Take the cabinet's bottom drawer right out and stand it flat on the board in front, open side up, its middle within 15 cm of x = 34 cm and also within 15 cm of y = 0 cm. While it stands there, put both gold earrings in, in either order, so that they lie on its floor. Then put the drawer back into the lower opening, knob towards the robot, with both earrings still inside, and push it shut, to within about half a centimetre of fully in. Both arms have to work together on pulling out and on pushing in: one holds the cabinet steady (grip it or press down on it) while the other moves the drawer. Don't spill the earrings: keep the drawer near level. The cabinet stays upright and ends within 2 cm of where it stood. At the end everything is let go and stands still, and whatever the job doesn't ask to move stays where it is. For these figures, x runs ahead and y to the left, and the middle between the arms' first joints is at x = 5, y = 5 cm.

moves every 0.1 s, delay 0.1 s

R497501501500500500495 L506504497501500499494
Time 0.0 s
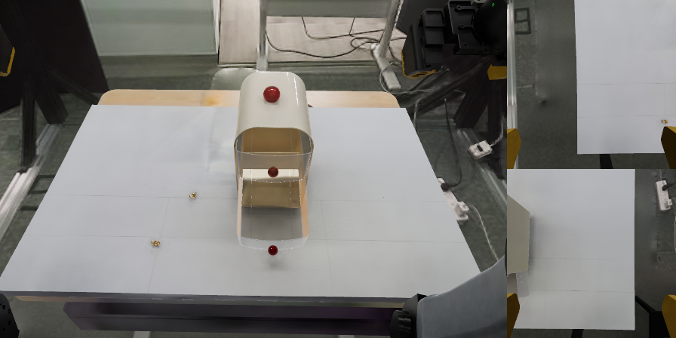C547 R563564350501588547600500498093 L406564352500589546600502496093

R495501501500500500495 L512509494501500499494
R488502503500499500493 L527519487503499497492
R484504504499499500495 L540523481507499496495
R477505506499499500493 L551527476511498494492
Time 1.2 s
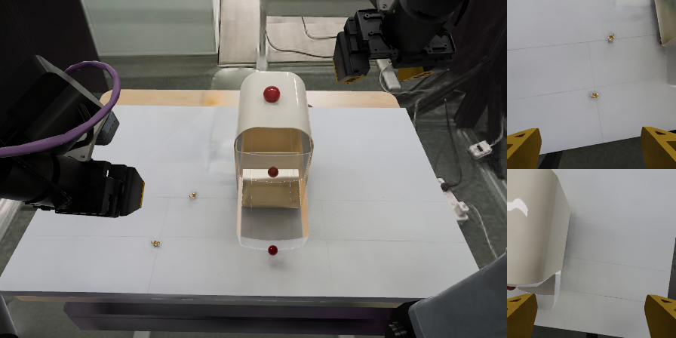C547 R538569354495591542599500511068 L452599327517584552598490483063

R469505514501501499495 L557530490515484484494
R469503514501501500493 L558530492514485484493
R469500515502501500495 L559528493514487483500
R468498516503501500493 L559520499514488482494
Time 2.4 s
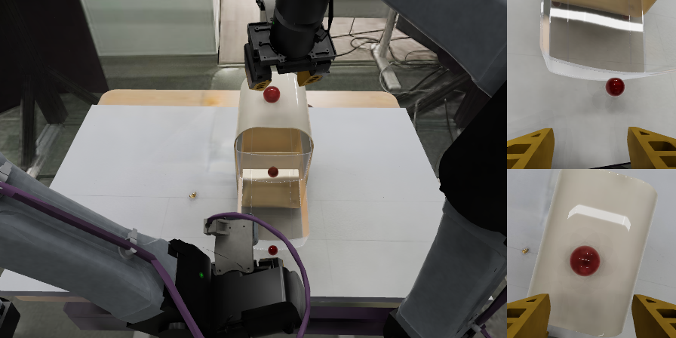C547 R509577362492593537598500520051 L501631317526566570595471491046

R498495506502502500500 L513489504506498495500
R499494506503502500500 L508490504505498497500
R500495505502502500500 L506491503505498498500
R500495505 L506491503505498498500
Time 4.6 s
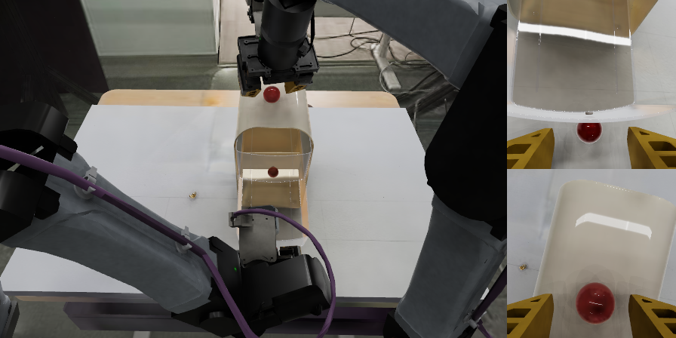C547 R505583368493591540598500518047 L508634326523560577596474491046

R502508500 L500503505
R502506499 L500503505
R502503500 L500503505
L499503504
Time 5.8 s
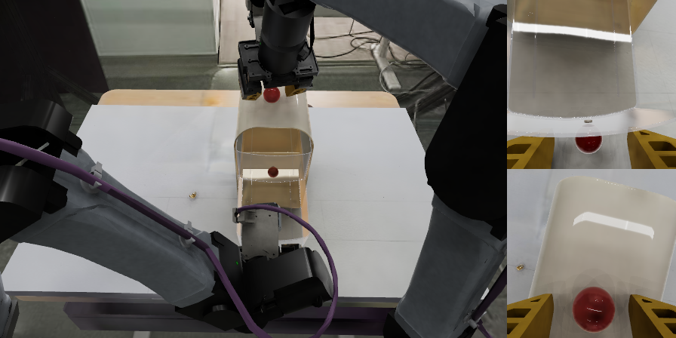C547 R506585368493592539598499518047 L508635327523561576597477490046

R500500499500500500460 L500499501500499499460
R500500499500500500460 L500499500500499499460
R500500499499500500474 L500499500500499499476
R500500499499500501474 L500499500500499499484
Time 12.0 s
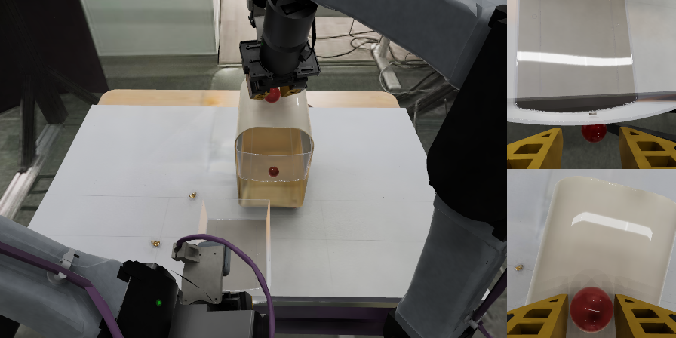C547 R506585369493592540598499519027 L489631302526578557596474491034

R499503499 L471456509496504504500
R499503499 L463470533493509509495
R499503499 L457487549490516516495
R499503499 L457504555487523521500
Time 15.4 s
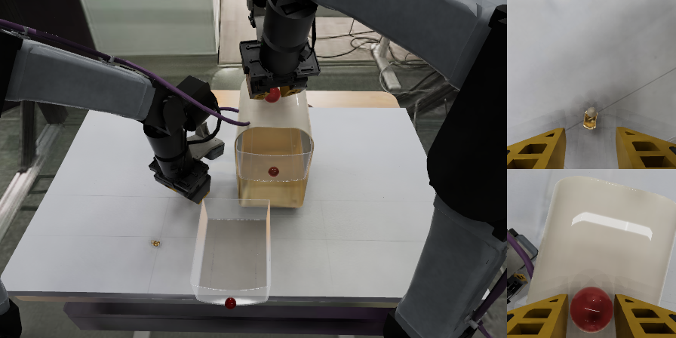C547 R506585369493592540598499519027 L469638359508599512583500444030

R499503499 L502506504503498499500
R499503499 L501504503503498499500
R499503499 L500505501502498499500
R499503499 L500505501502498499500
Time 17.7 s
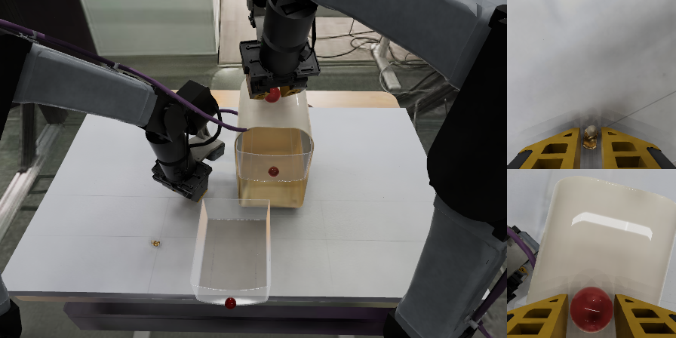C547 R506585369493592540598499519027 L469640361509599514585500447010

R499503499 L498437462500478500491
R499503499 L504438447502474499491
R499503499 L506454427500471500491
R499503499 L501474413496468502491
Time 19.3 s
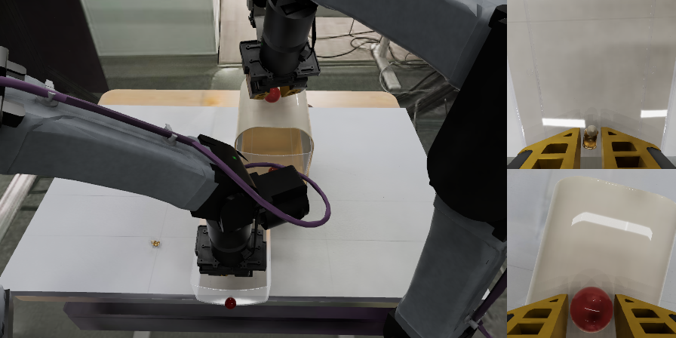C547 R506585369493592540598499519027 L491637319499599513600502495010

R499503499 L501503503
R499503499 L499503502
R499503499 L498502501
R499503499 L498503501
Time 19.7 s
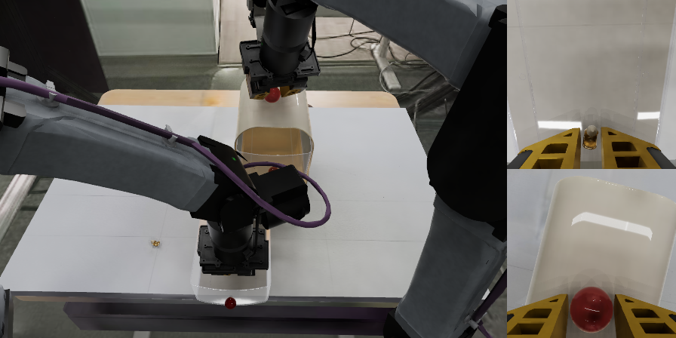C547 R506585369493592540598499519027 L492638320501599514600500496010

R499503499 L498502501
R499503499 L499502500
R499503499
R499503499
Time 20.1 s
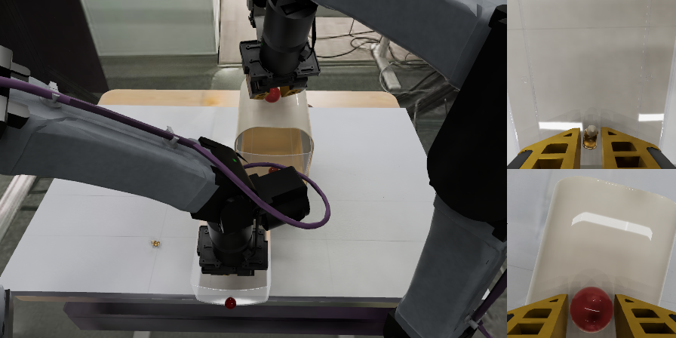C547 R506585369493592540598499519027 L491638320500599515600501496009

R499503499
R499503499
R499503499 L500500499499501500514
R499503499 L500500499499501500511
R499503499 L500500499500501500508
R499503499
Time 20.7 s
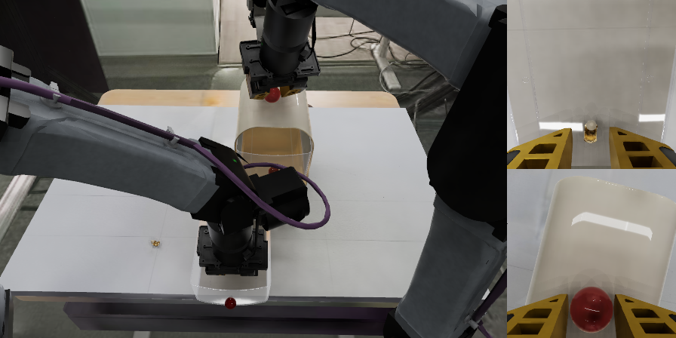C547 R506585369493592540598499519027 L491638320499599515600501496020

R499503499
R499503499
R499503499 L500490500500495500505
R499503499 L499481501500491500505
R499503499 L496460502500480500507
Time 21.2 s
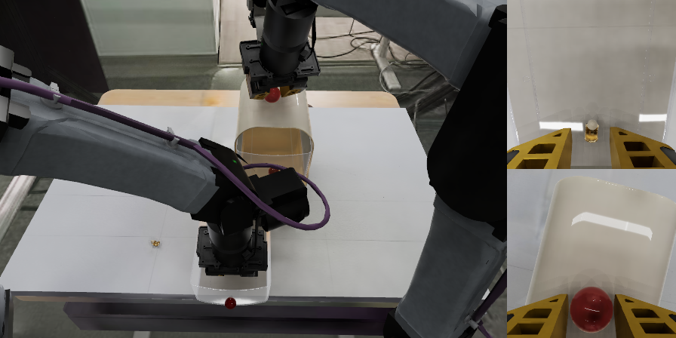C547 R506585369493592540598499519027 L491638320499599515600502498023

R499503499 L495438503501470500500
R499503499 L482433508502462500500
R499503499 L465437511502458500500
R499503499 L441457514501456502500
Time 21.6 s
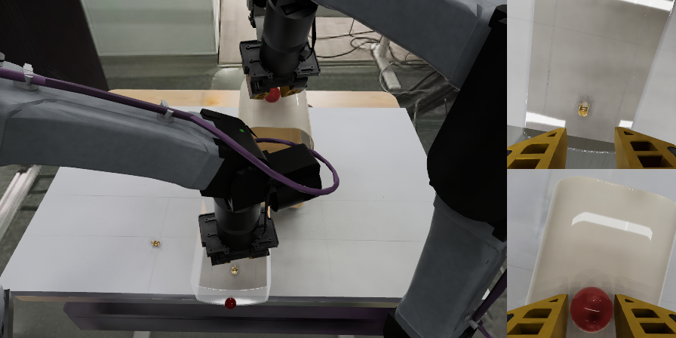C547 R506585369493592540598499519027 L492627321496599515597500522028

R499503499 L427472522501454503500
R499503499 L427492522501456504500
R499503499 L431507516500459504500
R499503499 L443519512500463503500
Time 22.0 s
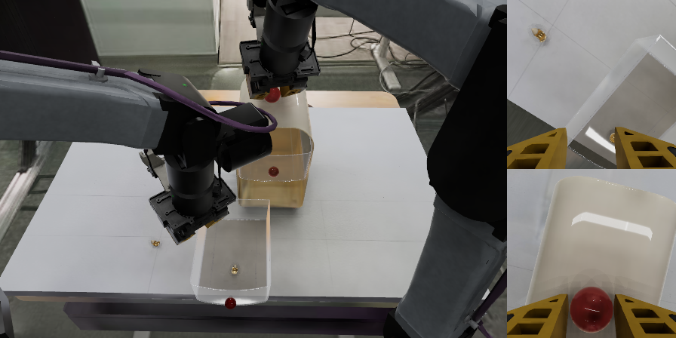C547 R506585369493592540598499519027 L471623329487599511575503566028

R499503499 L454524512502465501500
R499503499 L471518514505472498500
R499503499 L482512514506478497500
R499503499 L492503512506486496500
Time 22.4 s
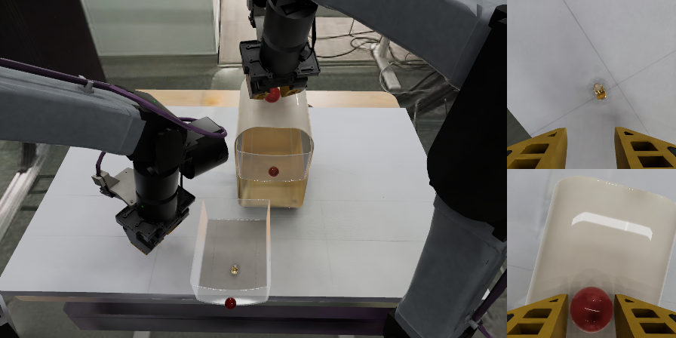C547 R506585369493592540598499519027 L458631330480598505555507584028

R499503499 L496498509505491497500
R499503499 L497495506504494498500
R499503499 L497494505503496499500
R499503499 L496494504502497499500
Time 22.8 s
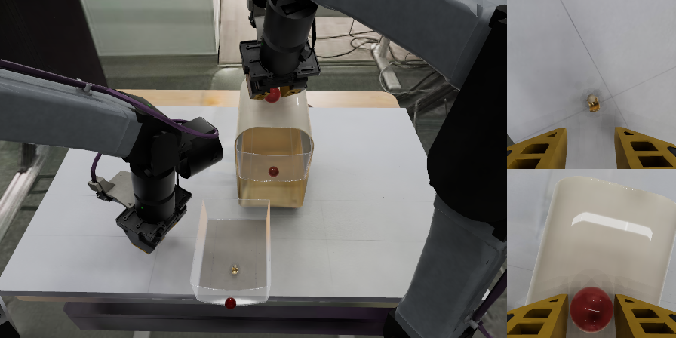C547 R506585369493591540598499519027 L458633332482598506548503587028

R499503499 L495494503502497499500
R499503499 L496494503502497500500
R499503499 L497494502
R499503499 L499495501
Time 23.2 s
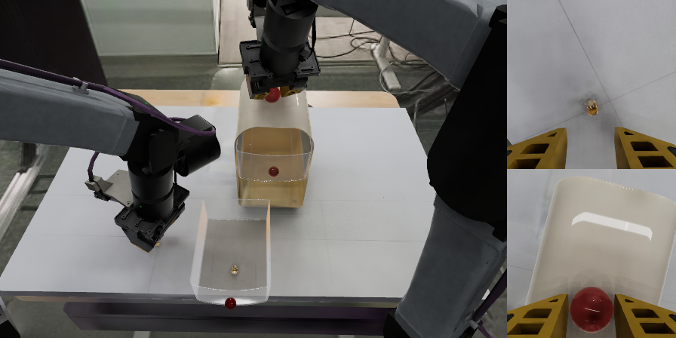C547 R506585369493591540598499519027 L457632333482598507546502589028

R499503499 L499497500
R499503499 L499498499
R499503499 L499499499
R499503499 L499499499
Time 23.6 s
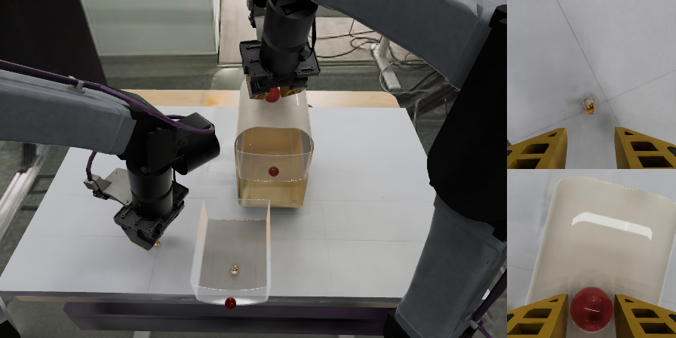C547 R506585369493591540598499519027 L457632333482598508546501589028

R499503499
R499503499
R499503499
R499503499
R499503499
R499503499
R499503499
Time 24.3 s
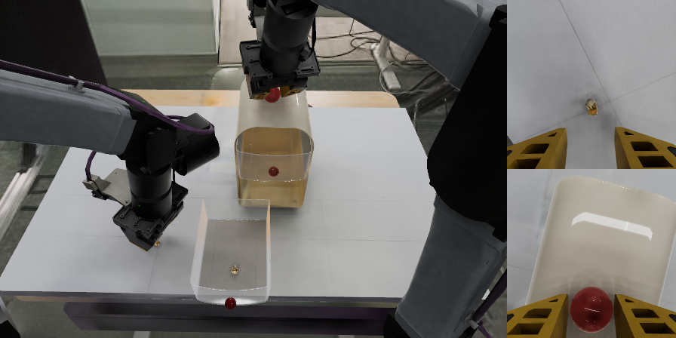C547 R506585369493591540598499519027 L457632333482598508546502589028

R499503499
R499503499
R499503499 L500505502
R499503499 L499510502
R499503499 L498518503
R499503499 L497526503
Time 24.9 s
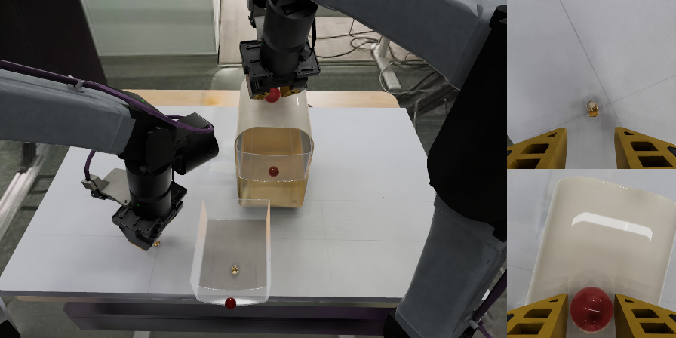C547 R506585369493591540598499519027 L456632333482598507545502589028

R499503499 L497528502
R499503499 L498527502
R499503499 L501522502
R499503499 L501518502
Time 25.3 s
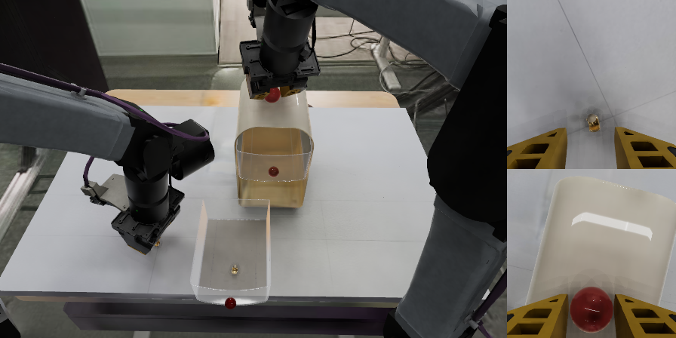C547 R506585369493591540598499519027 L455635333482598508543501590028

R499503499 L501516501499503500500
R499503499 L499515500499503500500
R499503499 L499515499498503501500
R499503499 L499515498498502501500
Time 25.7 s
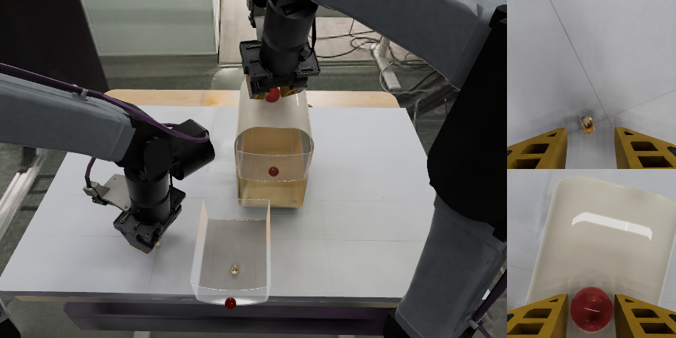C547 R506585369493591540598499519027 L455636334483598509544500590028

R499503499 L500512498
R499503499 L501507499
R499503499 L502502500
R499503499
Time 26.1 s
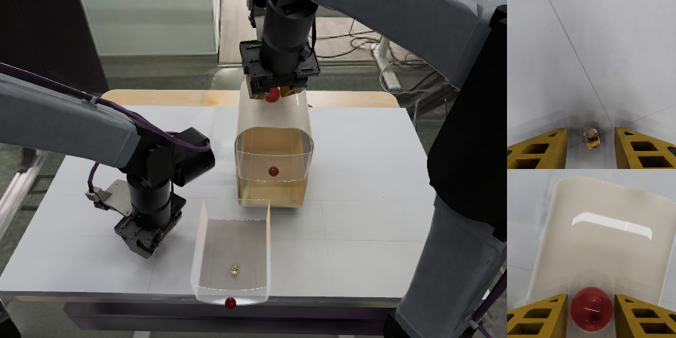C547 R506585369493591540598499519027 L455639334482598508545501589028

R499503499
R499503499
R499503499
R499503499 L500500499499500500471
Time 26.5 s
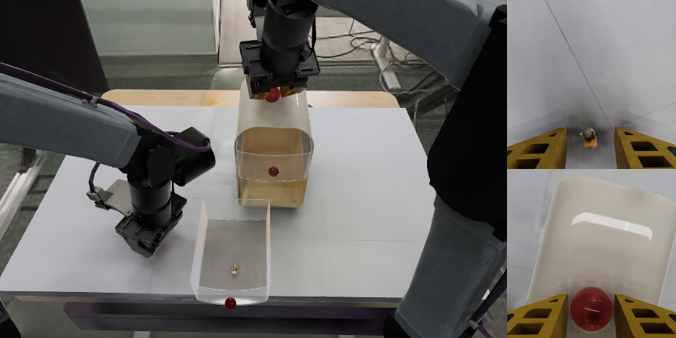C547 R506585369493591540598499519027 L455640334482598508545501589028

R499503499 L500500499499500500471
R499503499 L500500499500500500490
R499503499 L500500499500500500491
R499503499 L500500499500500500491
R499503499
R499503499
R499503499 L502494499500501500491
R499503499 L503488498500502500491
R499503499 L514468497499509499491
R499503499 L525449495499515499491
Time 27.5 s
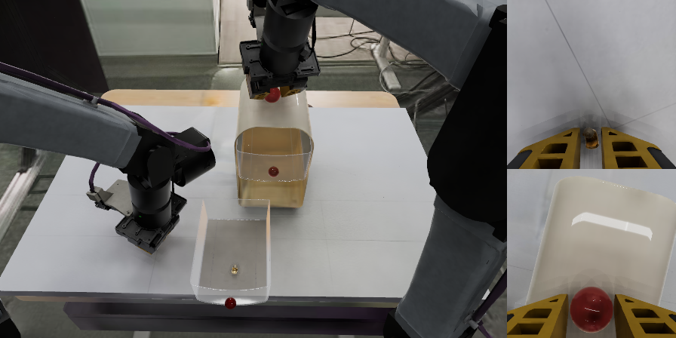C547 R506585369493591540598499519027 L455639334482598507546502589010

R499503499 L541433494499523498491
R499503499 L548427490499528497491
R499503499 L553444483497530499491
R499503499 L557463478496530501491
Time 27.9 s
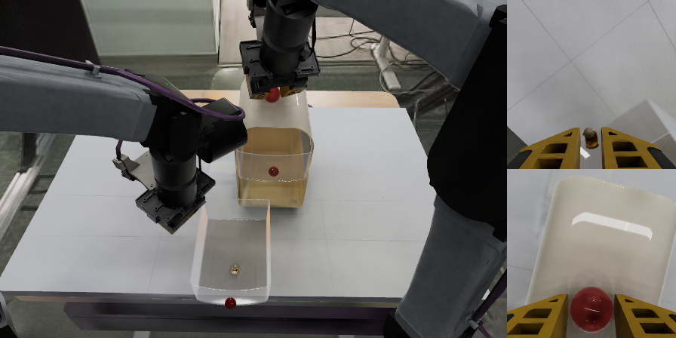C547 R506585369493591540598499519027 L470623334488598514565497576010

R499503499 L550495478495525503491
R499503499 L541518481494520505491
R499503499 L523536487495511504491
R499503499 L517543495498506500491
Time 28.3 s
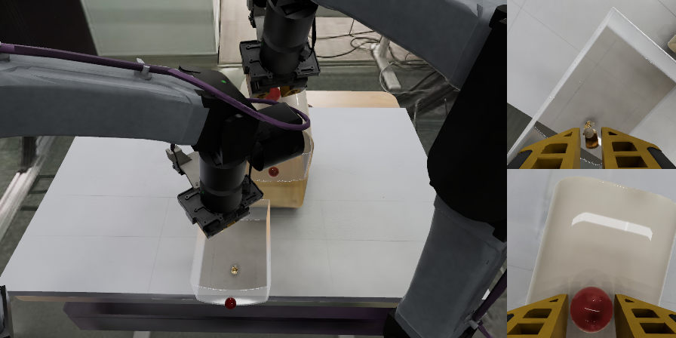C547 R506585369493591540598499519027 L486624328487598512583504556010

R499503499 L515541500500503496491
R499503499 L512540500500502496491
R499503499 L514528501501501495491
R499503499 L514517501501501495491
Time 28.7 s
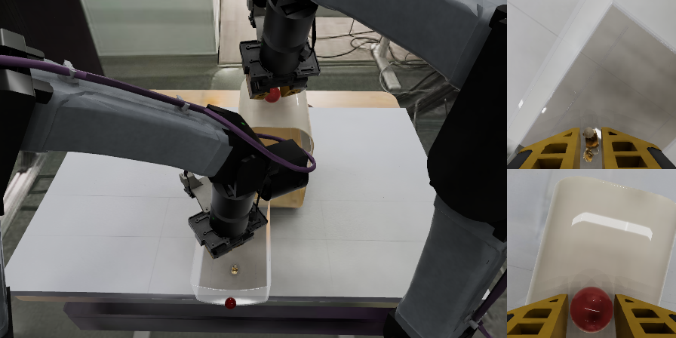C547 R506585369493591540598499519027 L487635328486598511583506555010

R499503499 L512508500501501495491
R499503499 L510504499501501496491
R499503499 L507503497
R499503499 L506502497
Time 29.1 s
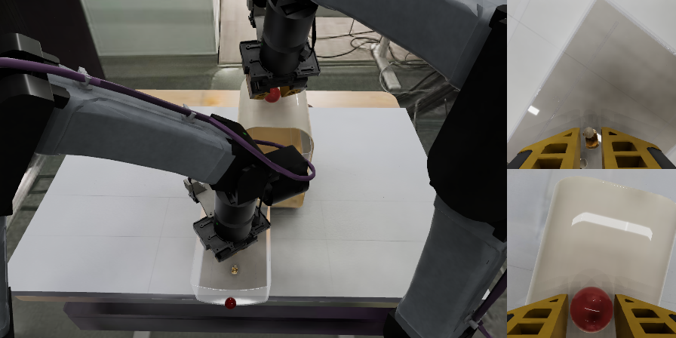C547 R506585369493591540598499519027 L488638328489599513584502555010

R499503499 L505502497
R499503499 L505502497
R499503499 L504502497
R499503499 L503501498
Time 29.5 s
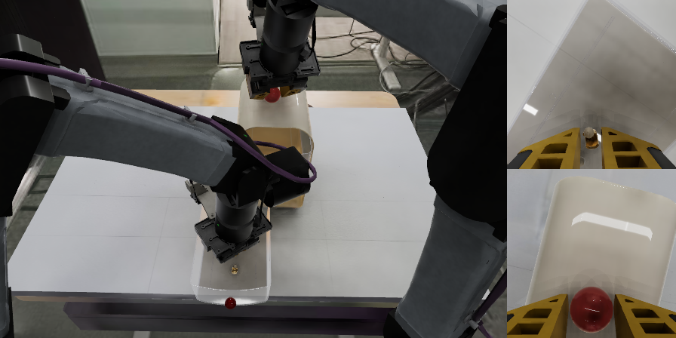C547 R506585369493591540598499519027 L489638328490599513584501554010

R499503499
R499503499
R499503499
R499503499
R499503499
R499503499
R499503499
R499503499 L499500500500500500514
R499503499 L499500500500500500510
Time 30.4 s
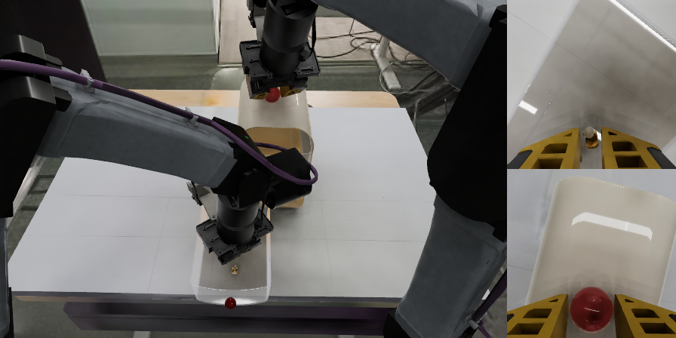C547 R506585369493591540598499519027 L490638328491599513584501554011

R499503499 L500500500500500500508
R499503499
R499503499
R499503499
